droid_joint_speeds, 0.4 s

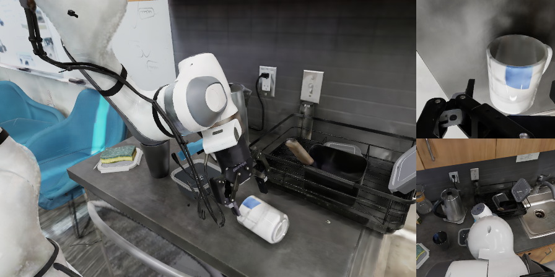R joints -30 -10 9 -155 -37 149 118, 387 -193 79, 2 -36 -93, 95 -28 13, 88. Camera -56 -410 506, 71 53 -46, 57 -82 -5

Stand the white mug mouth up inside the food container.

[-0.12, 0.19, 0.37, 0.01, -0.89, -0.20, 0.98, 0.00]
